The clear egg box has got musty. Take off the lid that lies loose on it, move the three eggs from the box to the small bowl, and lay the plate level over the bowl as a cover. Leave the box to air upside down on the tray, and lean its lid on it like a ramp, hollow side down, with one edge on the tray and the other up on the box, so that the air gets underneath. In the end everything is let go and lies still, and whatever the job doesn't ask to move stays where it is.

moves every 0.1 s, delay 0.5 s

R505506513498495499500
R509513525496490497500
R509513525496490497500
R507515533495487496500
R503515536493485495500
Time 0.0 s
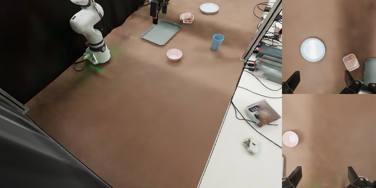C555 R512598423496600503453501412088e413546483 L649602633495600500442498419087e557548703

R503516540492483494500
R502517543491482494500
R502518545490482495500
R502519543490482495500
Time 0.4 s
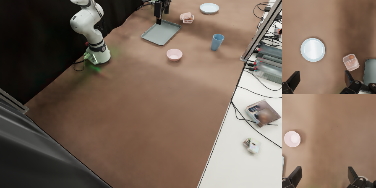C555 R517603429498600501460500408088e412546484 L649602633495600500442498419087e557548703

R502519542490481494500
R503520541491481494500
R503519540491481494500
R503518540490482494494
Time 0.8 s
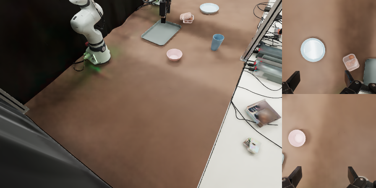C555 R521608441504600496475497403088e407545488 L649602633495600500442498419087e557548703

R503518540490482494494
R504517540490482494494
R504517539491481494500
R505517538491481493500
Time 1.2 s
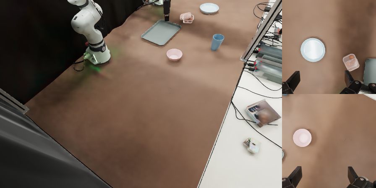C555 R525615454510599492492492401088e402545492 L649602633495600500442498419087e557548703

R505516538491481493500
R505516538490482493500
R505516539490482494500
R505516539490482494500
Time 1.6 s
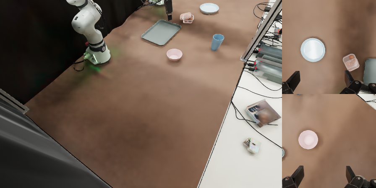C555 R529621468517598487509486401082e398545495 L649602633495600500442498419087e557548703

R506515538491481494500
R507515538491481493500
R508516537491481493500
R510517538491482494500
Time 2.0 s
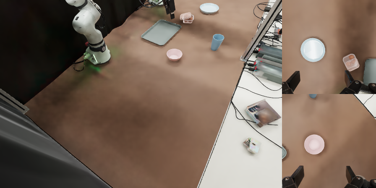C555 R533628480526596485525478406082e397545496 L649602633495600500442498419087e557548703

R511518539491482494500
R514519540492482494500
R516521541493482494494
R516522541493482494494
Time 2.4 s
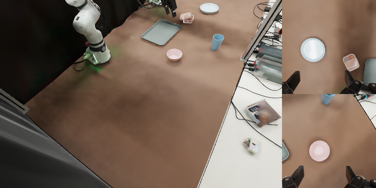C555 R536633493534593484540470413082e397545497 L649602633495600500442498419087e557548703

R517522542493482495495
R517522542493483495500
R517521543494483494500
R518521543494483494500
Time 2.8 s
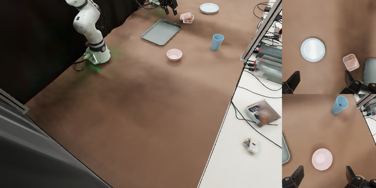C555 R538638505542589484552461424082e399545498 L649602633495600500442498419087e557548703

R519520542495483494500
R520520542495484494500
R522518542495484494500
R524518544495484495500
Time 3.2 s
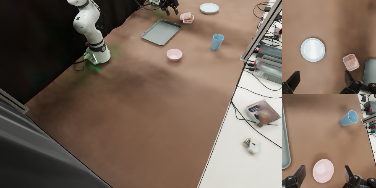C555 R542645518550586486563453438077e405545499 L649602633495600500442498419087e557548703

R525518545496483495500
R526518546496483495500
R525519547496483495495
R525519548496483495495
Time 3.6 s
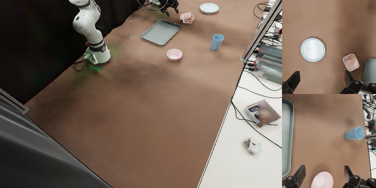C555 R545652530557582489570445454077e413546498 L649602633495600500442498419087e557548703

R524519550496483495495
R524519550496483494500
R524519549495483494500
R524519547495484494500
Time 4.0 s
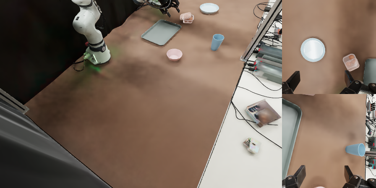C555 R549658542562578494574439470077e424549497 L649602633495600500442498419087e557548703

R524519546494484494500
R525519546494484494500
R525520546494484494500
R525520546494484493500
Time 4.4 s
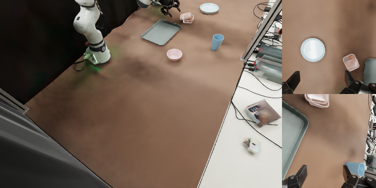C555 R553664556566575503575435487072e436553496 L649602633495600500442498419087e557548703

R525520546494484493500
R525520546494484493500
R525520546494484493496
R525520546493483493500
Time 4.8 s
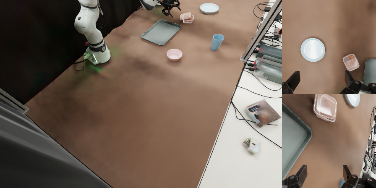C555 R557670569568572510572431504072e446560498 L649602633495600500442498419087e557548703

R525520546493483493500
R525520546493482493500
R525520547493482493500
R524519546494482494500
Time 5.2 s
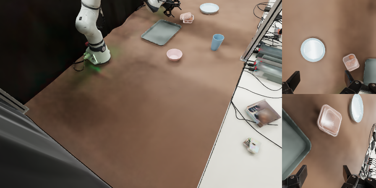C555 R561676582570569518566428520072e455568501 L649602633495600500442498419087e557548703

R519514536496486495500
R518516528498490496500
R516516520498493497500
R514516516499494497500
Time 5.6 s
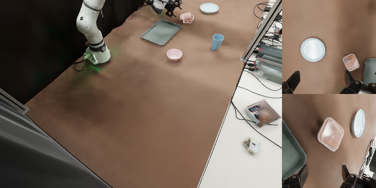C555 R565682595570567524558426535068e463577505 L649602633495600500442498419087e557548703

R512515514499494497500
R511512513500495498500
R510510512500496498500
R509507511500496498500
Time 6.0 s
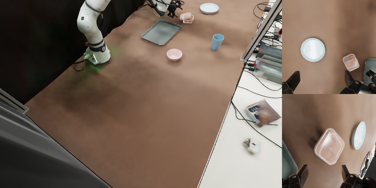C555 R569688603570566529552426543068e468586509 L649602633495600500442498419087e557548703

R508506510500496498500
R507505510499496498500
R507505510499496498500
R506503509500496498500
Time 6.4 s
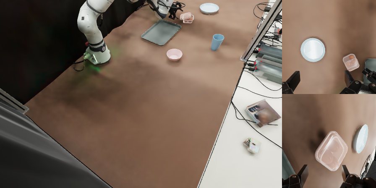C555 R571693605569566530550426545068e470591510 L649602633495600500442498419087e557548703

R505501508500497498500
R504499506500497498500
R504498505500497498500
R503497505
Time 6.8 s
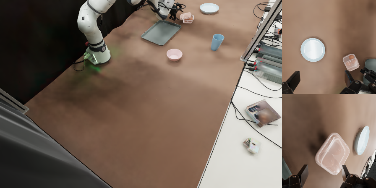C555 R572696607569565531549426546068e472594511 L649602633495600500442498419087e557548703

R503497505
R503498504
R502499503
hold
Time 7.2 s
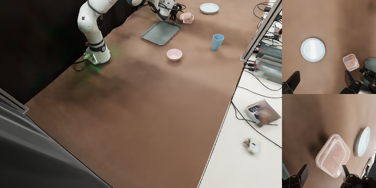C555 R573697607569565531548426547068e472596512 L649602633495600500442498419087e557548703

hold
hold
hold
hold
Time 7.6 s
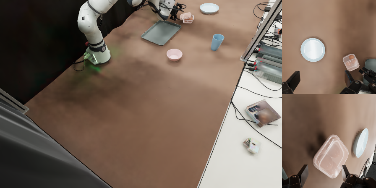C555 R574696608569564533546425548068e472596512 L649602633495600500442498419087e557548703

R503507502
R506514504
R507515504
R509517506
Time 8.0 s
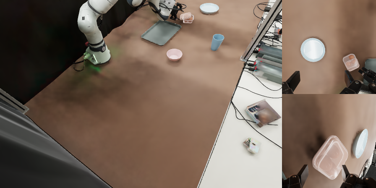C555 R574697609569564533546425548068e473597512 L649602633495600500442498419087e557548703

R510515507
R511512507
R509509506
R509507505
R508506504
R508506504
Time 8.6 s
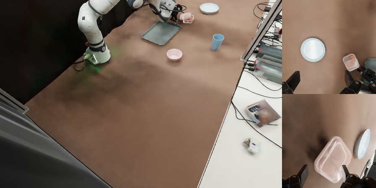C555 R575701610569564533546425548068e474601514 L649602633495600500442498419087e557548703

R508506504
R508507504
R506506503
R503504503
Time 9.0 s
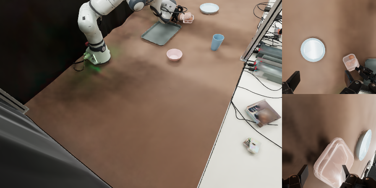C555 R578703611570563533545425548068e475605515 L649602633495600500442498419087e557548703

R502502502
hold
hold
hold
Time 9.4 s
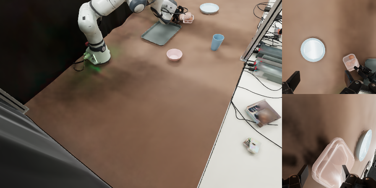C555 R580705612570563533545425549068e475608516 L649602633495600500442498419087e557548703

hold
hold
hold
R499501499500499500484
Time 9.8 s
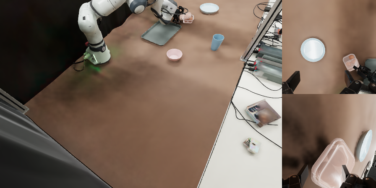C555 R580705612570563534545425548068e475610516 L649602633495600500442498419087e557548703

R500500499500499500484
R497495498500499498473
R494491497501499497487
R490489496502499496481
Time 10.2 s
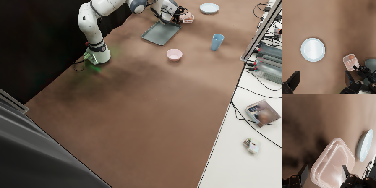C555 R580705613569564533546425548068e475610516 L649602633495600500442498419087e557548703

R488489494503500495487
R486491492504500494487
R485491491505500493491
R485491490505500492490
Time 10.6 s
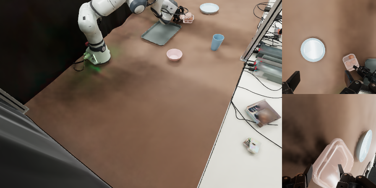C555 R581704613570563535544425548047e475609516 L649602633495600500442498419087e557548703

R486488490506500492492
R487484491505500493482
R487480492505500493483
R489474494504500494473
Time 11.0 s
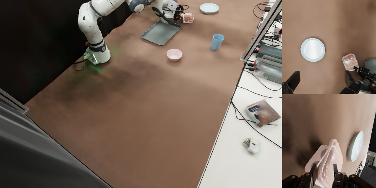C555 R580700614573556539538419546032e475607515 L649602633495600500442498419087e557548703

R490469496504500495474
R490468495503500496476
R490468494502500497478
R490476493501500498480
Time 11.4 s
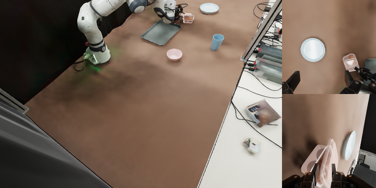C555 R580698614576549542531415542027e476606512 L649602633495600500442498419087e557548703

R490481494501500498480
R490485495501500498480
R490488495
R491488495
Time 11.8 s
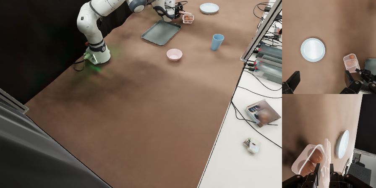C555 R580692615578545544529413540021e475603510 L649602633495600500442498419087e557548703

R492488494
R492489495
R490495497
R489502500
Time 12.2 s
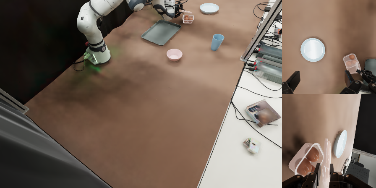C555 R579690614578545544528413540021e475601509 L649602633495600500442498419087e557548703

R491507502
R495507503
R499505502
R502502502
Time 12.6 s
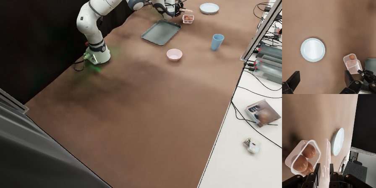C555 R580685613579543544526411538021e474598508 L649602633495600500442498419087e557548703

R503501502
R503501502
R503501502
R503501502
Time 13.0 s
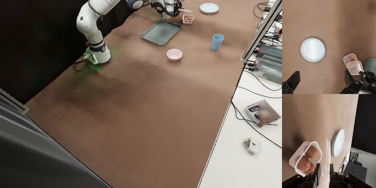C555 R576686613579543544527412539021e474596507 L649602633495600500442498419087e557548703

R503501502
R503501502
R503501502
R502502502
R501503502
R501503502
R500502502
R500501502
hold
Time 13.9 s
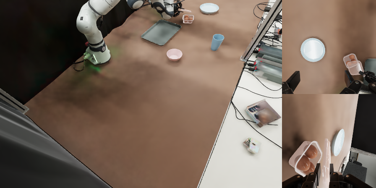C555 R577686612579543544526412539021e474596507 L649602633495600500442498419087e557548703

hold
hold
hold
hold
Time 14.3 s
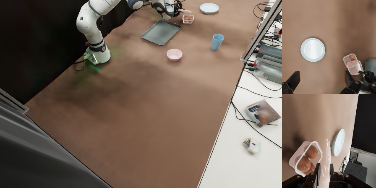C555 R577687613579543544527412539021e474597507 L649602633495600500442498419087e557548703

R496487495 L493513498498499500500
R493474490500500501490 L486526496496499501500
R492471488 L485528495495498501500
R485473474498501502490 L477534495493498502493
R476481461497503503490 L472534496492497502493
R467488451496504504490 L468536496491496501494
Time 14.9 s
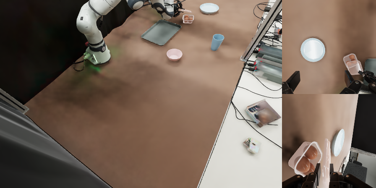C555 R577687613579543544527412539021e474597507 L649603633495600500442498419087e556548703

R468493454497504504490 L470529498492497501500
R466493451497505503490e478457471 L469530498492496501500
R465493449497505503490e476458471 L469531497492496501500
R464493446496505502490 L468535495491496501500
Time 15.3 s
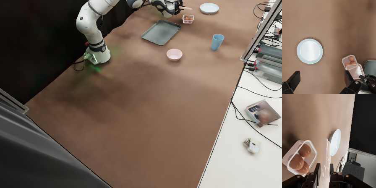C555 R577680611578542545525411539021e472593505 L647613630494600497442494419080e555548704

R469494452497505502490 L472529497492496501500
R469492451496505501490 L471530497492496501492
R468491450497505500490 L471530497492496501492
R465490448496505500490e466460479 L469534495491496501492
